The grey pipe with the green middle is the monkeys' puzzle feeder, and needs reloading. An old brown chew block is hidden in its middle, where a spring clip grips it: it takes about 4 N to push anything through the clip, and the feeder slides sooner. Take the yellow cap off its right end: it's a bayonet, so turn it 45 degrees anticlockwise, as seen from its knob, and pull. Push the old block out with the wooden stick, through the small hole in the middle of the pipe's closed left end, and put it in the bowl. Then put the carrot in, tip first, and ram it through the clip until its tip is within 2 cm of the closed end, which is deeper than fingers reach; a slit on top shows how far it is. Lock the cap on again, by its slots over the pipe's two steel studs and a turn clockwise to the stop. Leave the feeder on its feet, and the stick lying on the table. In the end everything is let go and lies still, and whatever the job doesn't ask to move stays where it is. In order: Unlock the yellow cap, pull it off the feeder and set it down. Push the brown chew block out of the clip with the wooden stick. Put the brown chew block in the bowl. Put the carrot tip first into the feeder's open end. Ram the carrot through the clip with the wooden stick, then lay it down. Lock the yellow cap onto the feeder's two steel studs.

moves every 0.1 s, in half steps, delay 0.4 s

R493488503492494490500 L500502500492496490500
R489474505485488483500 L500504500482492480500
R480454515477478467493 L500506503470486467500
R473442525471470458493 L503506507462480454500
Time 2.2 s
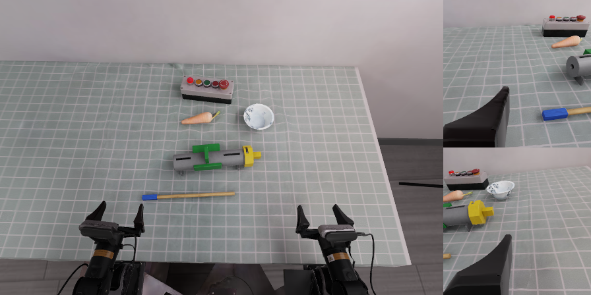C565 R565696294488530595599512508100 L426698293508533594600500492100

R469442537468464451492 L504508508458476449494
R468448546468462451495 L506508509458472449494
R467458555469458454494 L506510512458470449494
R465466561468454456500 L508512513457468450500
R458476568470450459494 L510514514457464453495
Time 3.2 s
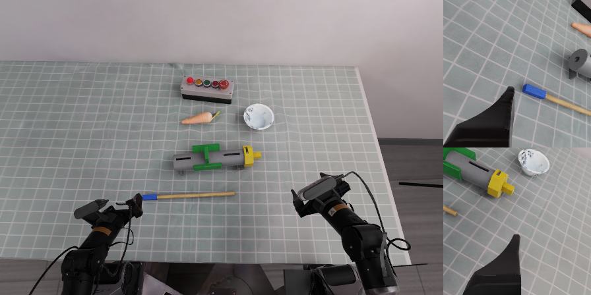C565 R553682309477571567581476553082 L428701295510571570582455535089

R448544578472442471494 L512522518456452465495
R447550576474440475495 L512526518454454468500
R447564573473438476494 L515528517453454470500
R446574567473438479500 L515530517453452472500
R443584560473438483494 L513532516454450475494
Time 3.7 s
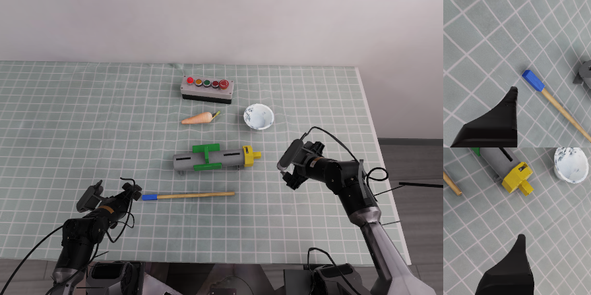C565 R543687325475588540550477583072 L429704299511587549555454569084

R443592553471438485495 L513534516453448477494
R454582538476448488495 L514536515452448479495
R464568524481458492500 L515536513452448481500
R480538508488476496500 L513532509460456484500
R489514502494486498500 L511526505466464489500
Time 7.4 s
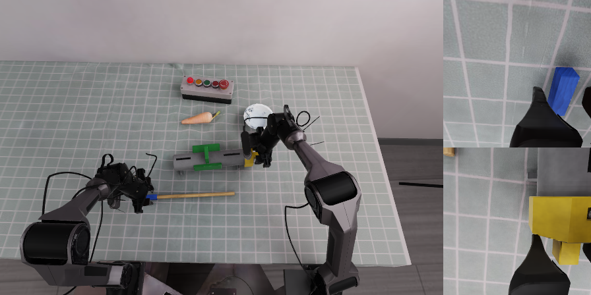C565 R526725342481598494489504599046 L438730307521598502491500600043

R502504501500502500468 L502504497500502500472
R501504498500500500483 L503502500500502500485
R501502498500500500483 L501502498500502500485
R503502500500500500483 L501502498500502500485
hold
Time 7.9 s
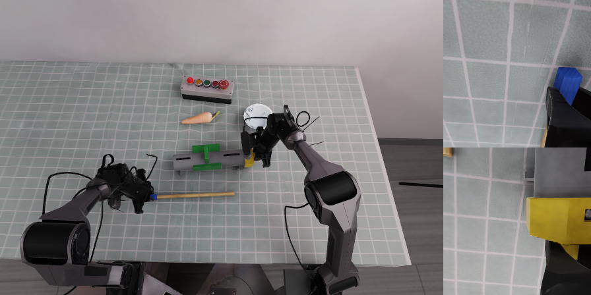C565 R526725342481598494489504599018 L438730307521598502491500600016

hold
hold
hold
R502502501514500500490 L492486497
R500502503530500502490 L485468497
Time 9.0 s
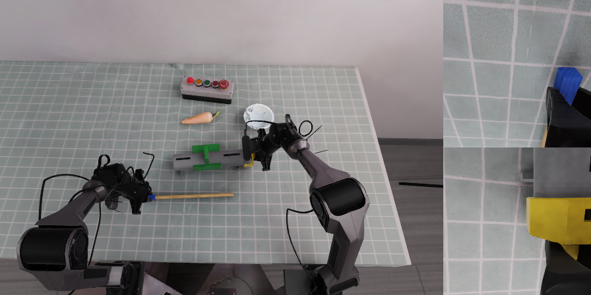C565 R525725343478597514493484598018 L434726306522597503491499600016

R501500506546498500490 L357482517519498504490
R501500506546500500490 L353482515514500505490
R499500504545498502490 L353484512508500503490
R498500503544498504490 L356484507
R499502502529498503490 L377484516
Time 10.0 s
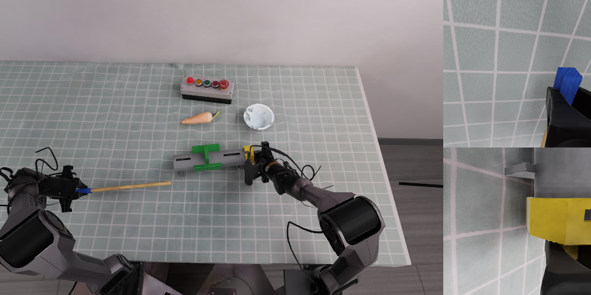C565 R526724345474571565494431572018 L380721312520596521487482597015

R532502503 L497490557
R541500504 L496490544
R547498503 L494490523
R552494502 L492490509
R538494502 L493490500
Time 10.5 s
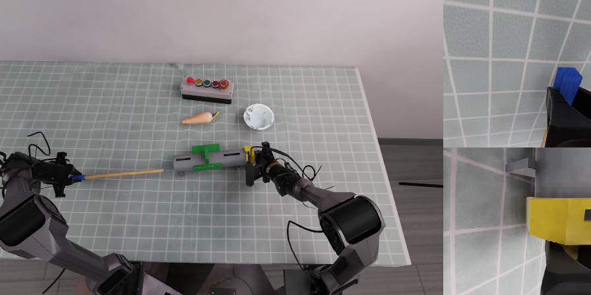C565 R527724346473571565492431572018 L377722324521595521487481597015

R518486505 L491490499
R505484506 L491490499
R504484505 L491490499
R505484506 L494490498
R505484506 L495494497
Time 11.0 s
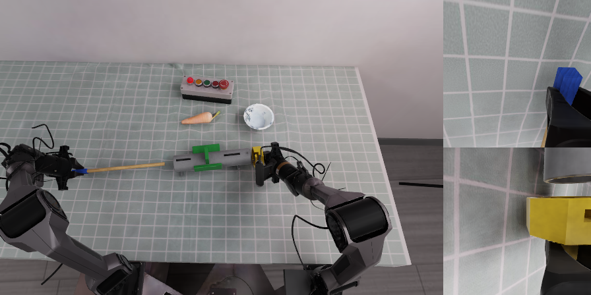C565 R534725345473573563491433573018 L377722327521596521487482597015

R503484507 L497496498
R500486507 L496496499
R498490506 L497496500
R498492506
R497494505
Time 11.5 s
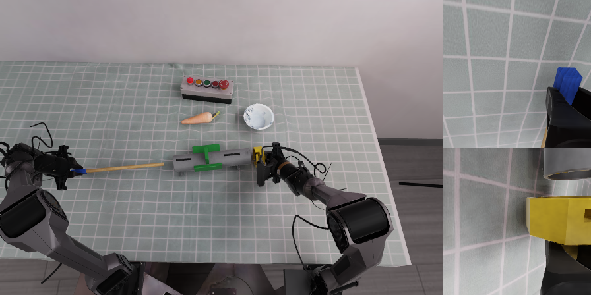C565 R535725345474573563492433574018 L377721327521596520487483598015

R497494505
R497496505
R497496505
R498498503
hold
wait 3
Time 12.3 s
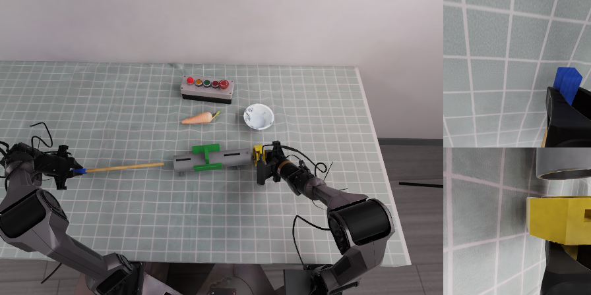C565 R535724346474572564492432573018 L376721327521596520487482598015

hold
R524494500496508495490
R552490499490514490490
R587482487480524484490
R612478476469532481490
R612478454460532484490
R607480438454530490490
R579494426449520496490
R558506421447516502490
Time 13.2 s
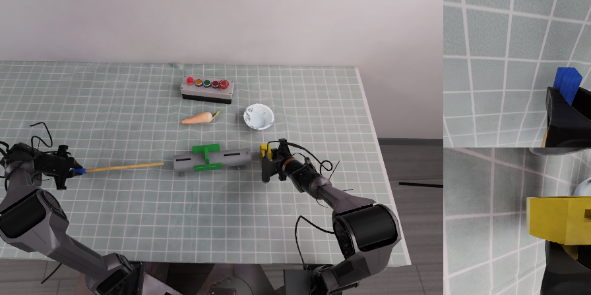C565 R546720345485578561495438578018 L376721327520596520487482598015

R538516421447510507490
R524520424446508511490
R510518426445504516490
R503520426446502518490
R496524432450500519490
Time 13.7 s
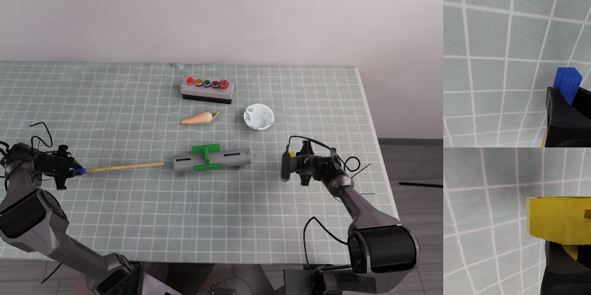C565 R562718333496594535507465594018 L376721327520596520487482598015

R492526438457500519490
R492534455470500515490
R495542469479500510490
R496542478485498507490
R499540480488500504490
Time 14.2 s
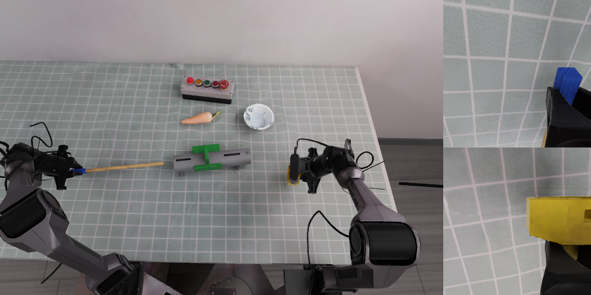C565 R563720321486599507511495599018 L376721327520596520487482598016

R499530480491500503490
R501522481492500501490
R501516481492500501490
R501514481492500501490
R499514480490502500490
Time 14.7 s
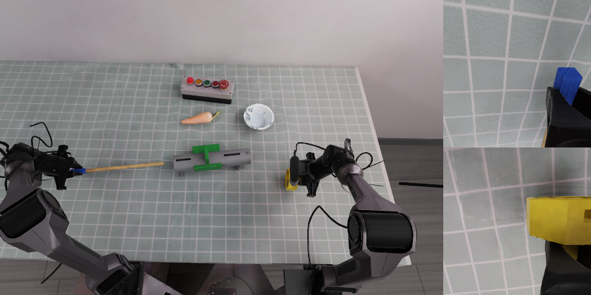C565 R562725319482598501511501599018 L376721327520596520487482598016

R499516480490502500490
R500512483492502501490
R501508488
R500504493
R499502494
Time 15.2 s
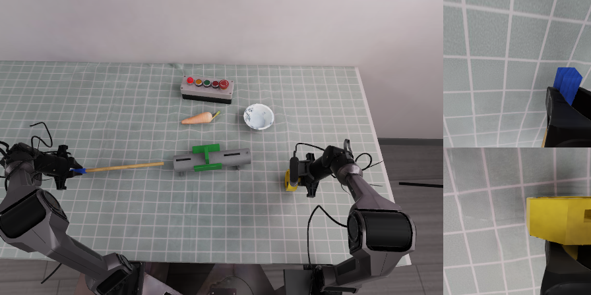C565 R562726318482598500510502599018 L376721327520596520487482598016

R501502496
R501502496
R501502496
R501502496
R501502496
R500502497
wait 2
R500502497500498500530
R500502497500498500531
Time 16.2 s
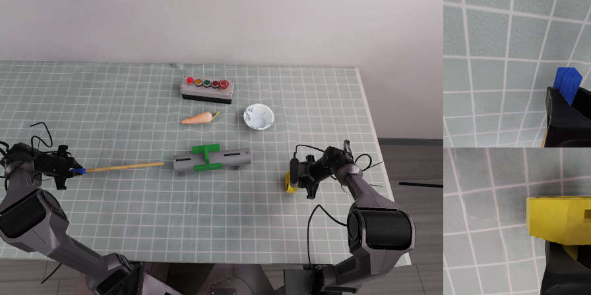C565 R562726318481598499511503599018 L376721327520596520487482598016

R498500499500500500524
R499496504503500500505
R500494507
R500494507
R500496507
R505468506
R508440506
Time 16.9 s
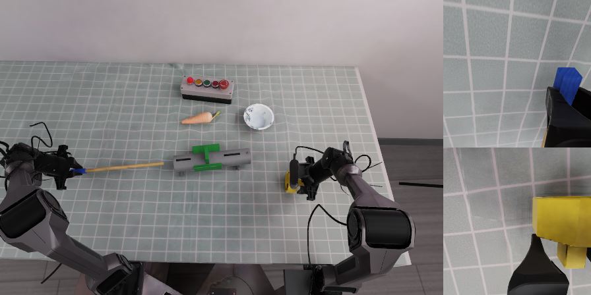C565 R562727316481598497511505599047 L376721327520596520487482598016

R510406507503504500500
R510386507502506497500
R473410518506528492500
R437442531511548488500
R396466537517562493500
R378472542523568499500
R369468538528566509500
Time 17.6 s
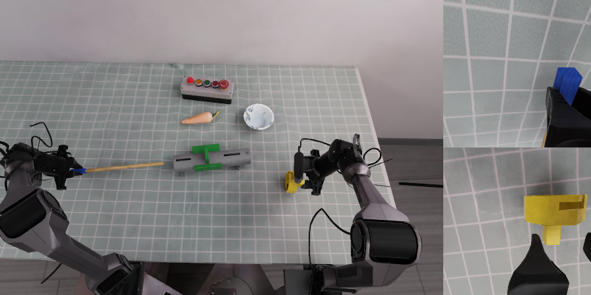C565 R562712318482598499515504599047 L376721327520596520487482598016

R365464533530564516500
R364462524528558522500
R366460521528556527500
R365460518524554529500
R365464518519556528500
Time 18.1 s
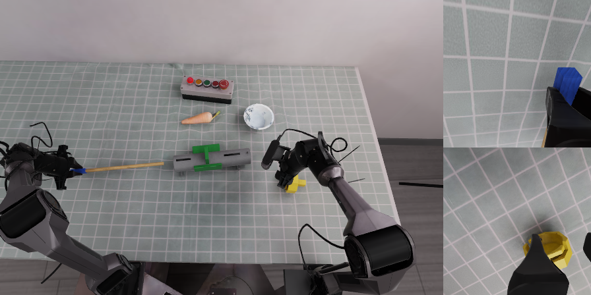C565 R539708323488598514554494584047 L376721327520596520487482598016

R362474526518560527500
R360482529516562526500
R361486535520566524500
R363488536523568523500
R390492528522558520500
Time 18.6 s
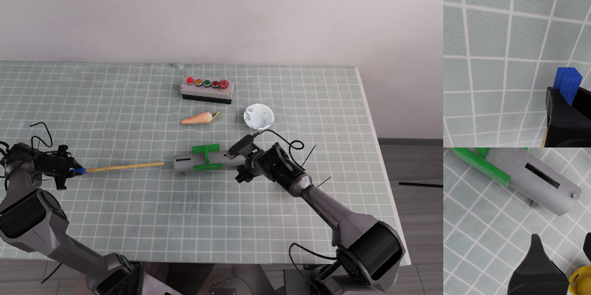C565 R512703326484593534583494555047 L376721327520596520487482598016

R416492519519546518500
R453492511514526512500
R480492508508512506500
R494492505505504503500
R497492505
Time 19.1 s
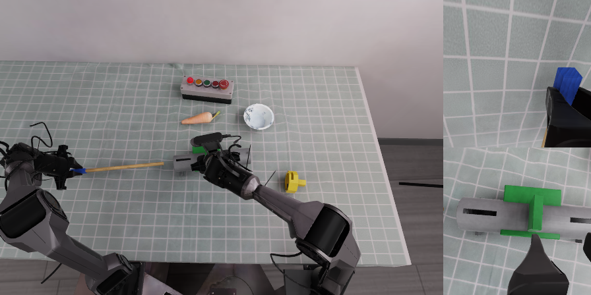C565 R486702331490585552599502516047 L376721327520596520487482598016

R497494505
R497494505
R495494504
R496494502
R496496502
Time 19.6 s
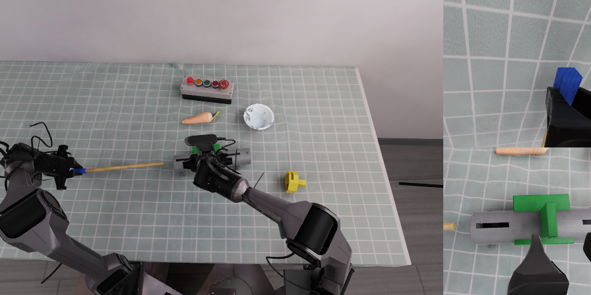C565 R484702332491583554599503511047 L376721327520596520487482598016

hold
hold
hold
hold
R498510506 L505502496
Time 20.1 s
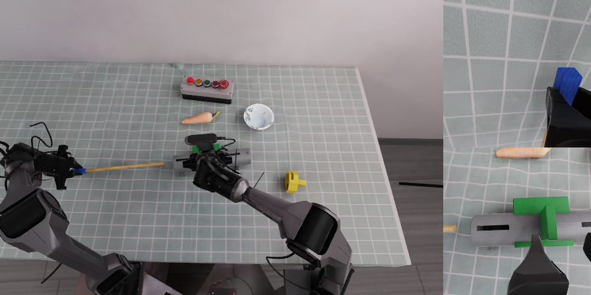C565 R484701333491583555599504511047 L377721327520596520487482598016

R496518512 L509504494
R495532521500498500500 L514504490502498501490
R496540527 L514506490
R500530524 L509504494
R501526523 L510504500
R501522520500498500500 L512502504
R501524520 L514502505
R500518517 L513502506
R501516516 L514502505
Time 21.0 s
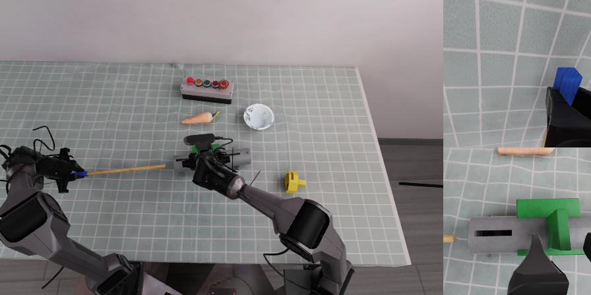C565 R483708336490583555599503513047 L378721325520596520487483598016

R501514516 L517502507
R501512516 L518502505
R504508512 L520502506
R504502508 L520502506501498498490
R504500505 L520502506
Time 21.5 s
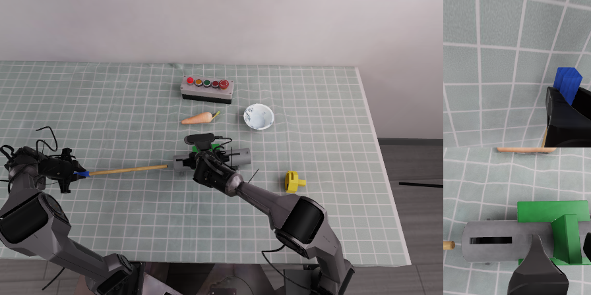C565 R482712338490583555599504513047 L380722325520596520487482598016

R504500505 L513502506
R504500505 L508502506
R504500505500500500460 L507502505
R503500502500500500460 L507500505
R502500501501500498466 L507500505
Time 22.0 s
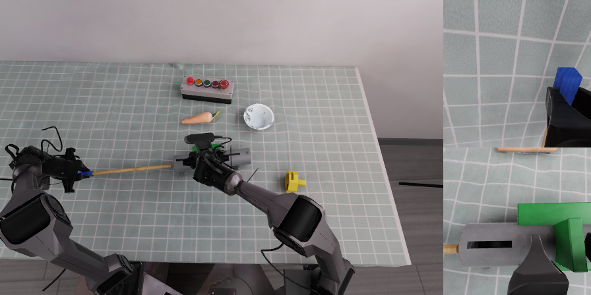C565 R482713339490583555599504513047 L383722325520596520487483598016

R500500500500500500486 L504500505
R498500499500500500488 L502500504
R498500499500500500488
R498500499500500500488
hold
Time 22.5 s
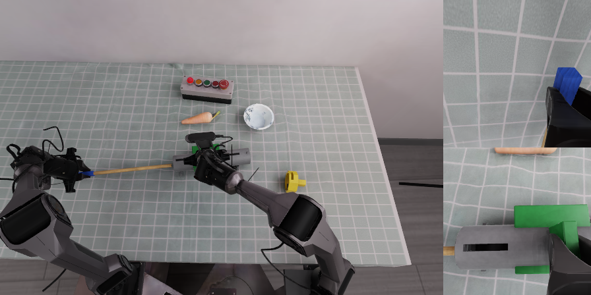C565 R483713340490583555599504513012 L384722325520596520486482597016

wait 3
L503502502
L505504503
L509504504
L514504505
L518502503
L518500503
L513500502
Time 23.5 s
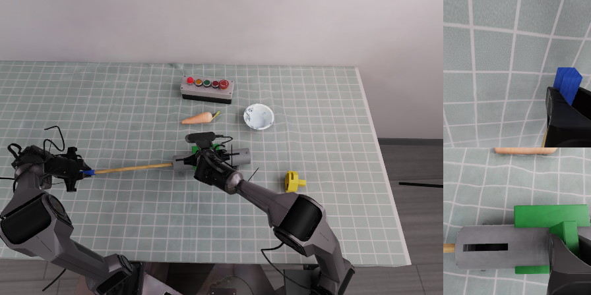C565 R483713340490583555599504513012 L384722326520596521486482597016

L518502503
L522504500
L524504500
L513502499
hold
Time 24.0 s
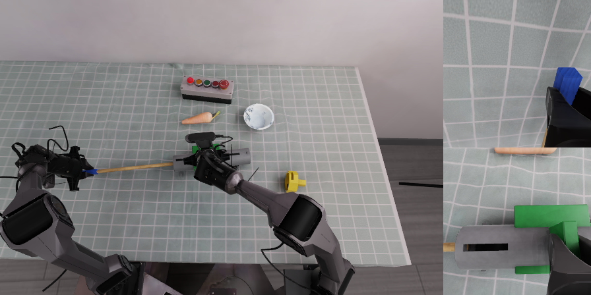C565 R483713340490583555599503512012 L386722327519596521486481597016

hold
hold
L516498501
L534498504
L557498506
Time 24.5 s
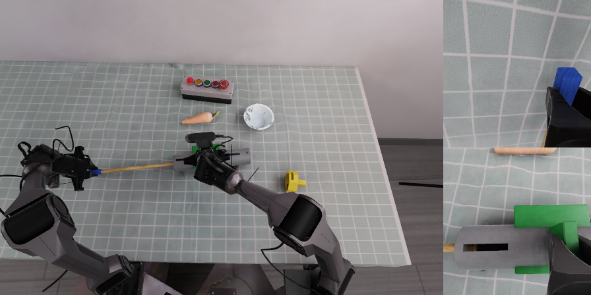C565 R483713340490583555599503512012 L389722327520596520486482597016

L572500509
L578500510
L580500512
L579500509
L578500508
L576498506500498500490
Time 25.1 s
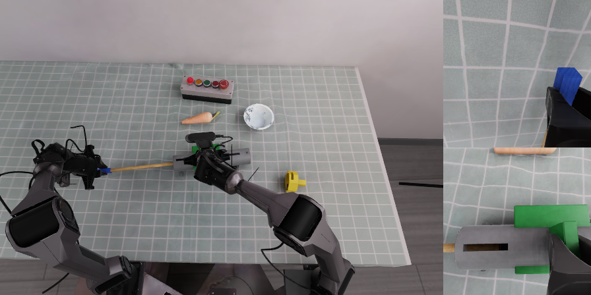C565 R483713340490583555599503512012 L401722329520596521486482597016

L582498508
L589500508
L588500510
L586500509
L575498508
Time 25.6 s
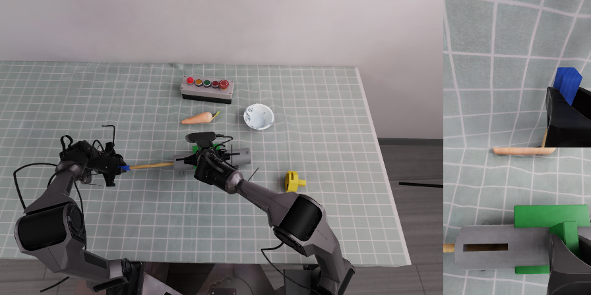C565 R483713340491583555599503512012 L417722331519596521486481597016

L553498508
L544498506
L540500506
L539500507
L536500508
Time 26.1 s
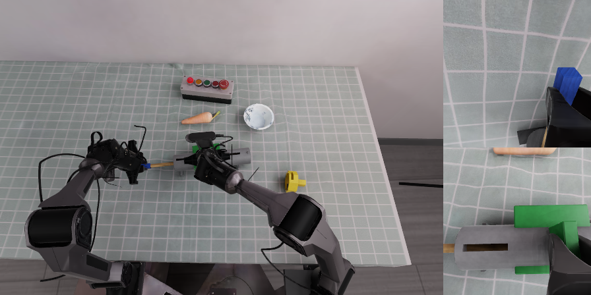C565 R483713340490583555599503512012 L433721332520596521487482597016

L531500507
L523500506
L518500505
L518500505
L523500506
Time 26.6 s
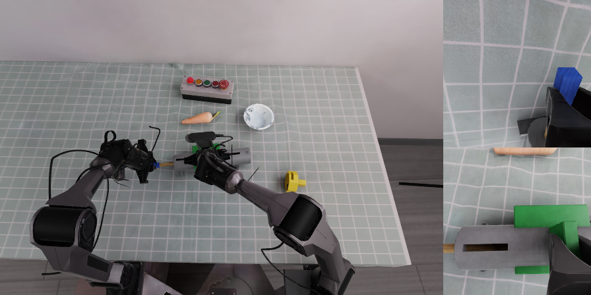C565 R483713340490583555599503513012 L440721333519596521486481597016

L524500507
L520500506
L514500505
L509500504
L507500505
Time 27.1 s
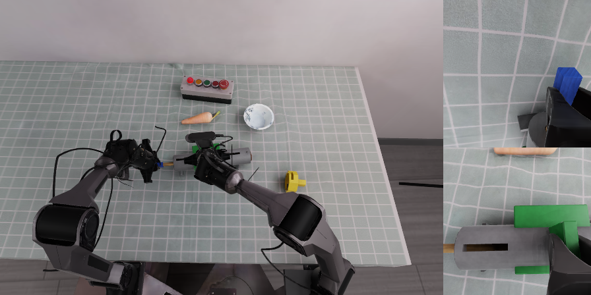C565 R483713340490583555599503513012 L443721333519596521486481597016

L507500505
L507500505
L505500503
hold
hold
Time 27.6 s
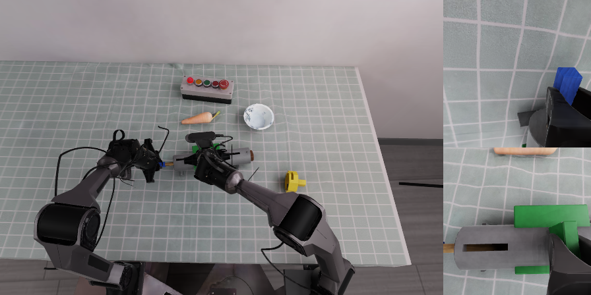C565 R483713340490583555599503513012 L444721334519596521486481597016

hold
hold
hold
hold
hold
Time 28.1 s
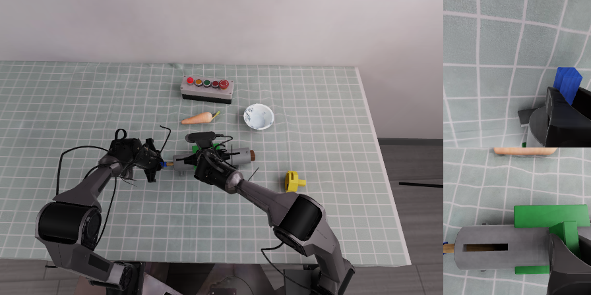C565 R483713340490583555599503513012 L445721334519596520486482597015

hold
L467500499
L437500495
L414502491
L403500489
L401498485
L401498485
L402496483
L404496484
L407496484
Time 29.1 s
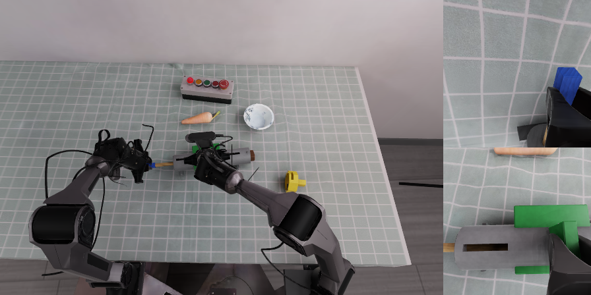C565 R483713340490583555599503513012 L431722333520596519487483598016

L408494485
L410496486
L408498485
L408500485
L411500484500504500490
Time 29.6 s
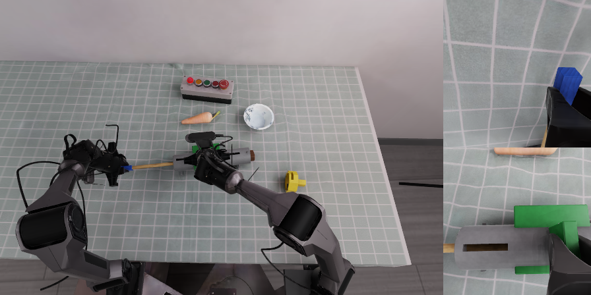C565 R483713340490583555599503513012 L412721330519596520486482597015

L411498484
L412498483
L414500479
L418500477
R501500498500500500532 L451502444
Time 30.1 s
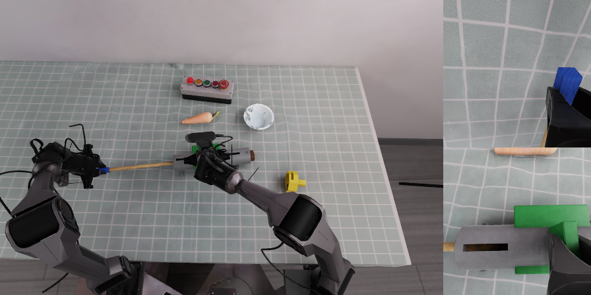C565 R483713340490583555599503513012 L393721328519596521485482597015

R503500500500500500532 L486504412497508498490
R502500501500500500525 L511504386497510498490
R503500502501498498506 L520500377497510498490
R506476487 L540500394498508499490
R508454471 L559502412498508499490
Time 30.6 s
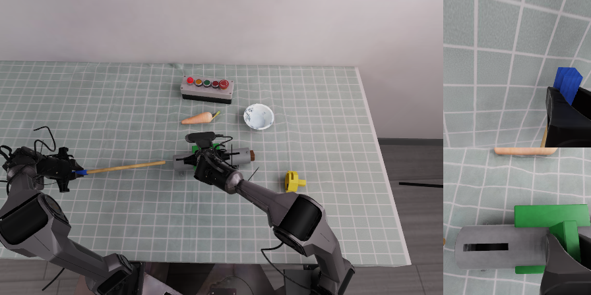C565 R483713340490583555599504512038 L377721322518596522482481597015

R517436461498492496500 L594506446497508498490
R528428456494486491500 L620508471494508498490
R549456471487466484509 L639508489492506497490
R562484487483448479509 L647510492490506498490
R570500505486434478512 L645510491488506499490
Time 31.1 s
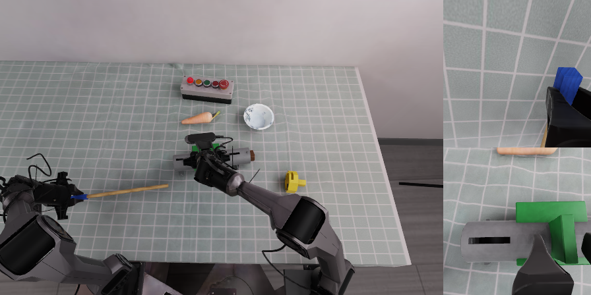C565 R483708336488583555599505514044 L386721302519596519483484597015

R571502513490430483509 L643512490488506499490
R567500520495428487512 L640510488488504499490
R566500524498428486509 L640510488488504499490
R565504526499428484506 L638510487487504501490
R565508528500428483500 L637510488487504501490
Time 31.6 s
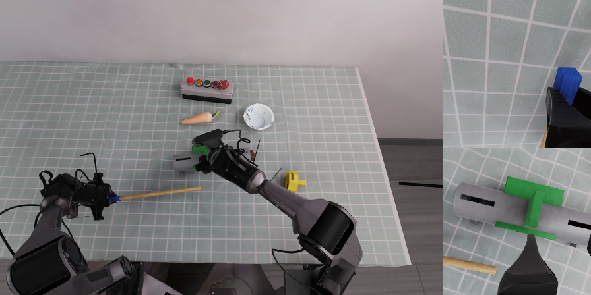C565 R494703332483590540589497545060 L415722304521597513484490598015

R568516528498428482500 L616518488489504502490
R569524526494428481500 L596524491492504501490
R568532525490428483500 L556538493494504501490
R568536525489426485500 L525548493496506502490
R566534521490426490500 L505538493498506503490
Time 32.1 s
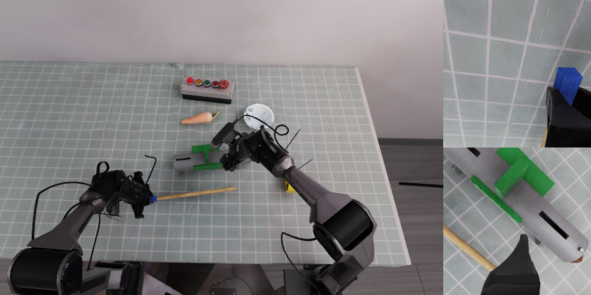C565 R507704337475593526556492582069 L445723303522597506483498599015

R565532518491424496500 L499524487496508502490
R551522514492438501500 L497514483497508500490
R539516510494450505500 L497510483497508500490
R521508505495472504500 L497510481496508502490
R510504502496486502500 L497510483496508502490
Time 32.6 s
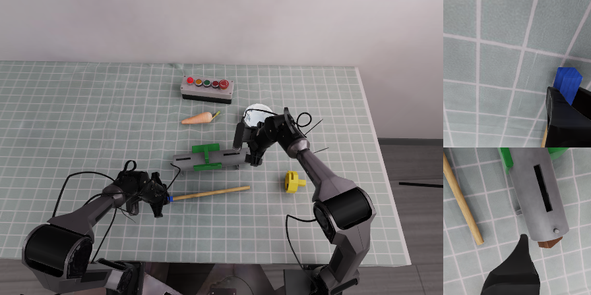C565 R520711341474596507509496600069 L452729305521598506482498598015

R503502502497494500500 L498508486497508500490
R503502502 L497504491497506500490
R503502502 L499502494
R503502502
R503502502
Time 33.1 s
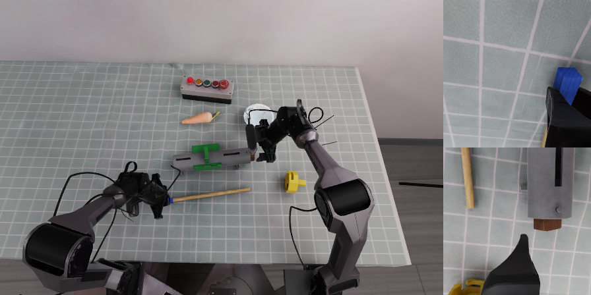C565 R525712342471596499488498599070 L452730303521598505484499599015

hold
hold
hold
hold
R498512499 L500500500500500500527
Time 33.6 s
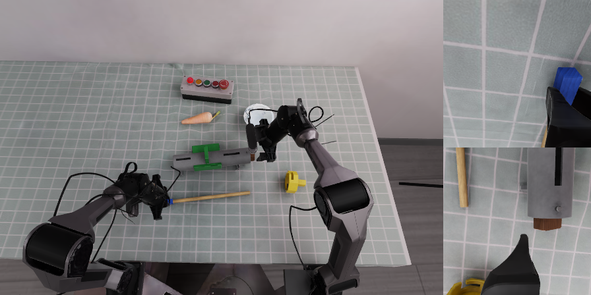C565 R525712343471596498487499599070 L452730303521598504485499599015

R496522499 L500500500500500500527
R491540499496500499500 L500500500500500500521
R488554496
R485562494494500498500 L496482499
R482562495495500497500 L491462499
R485552494 L488446499
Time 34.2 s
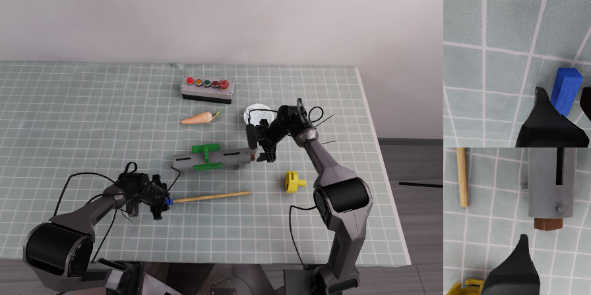C565 R525714343471596497487500599070 L452730303521598504485499599041

R485540494 L488438504
R489524495 L489456505
R493514495 L488460504
R493508495 L488460504
R495508494 L487458505
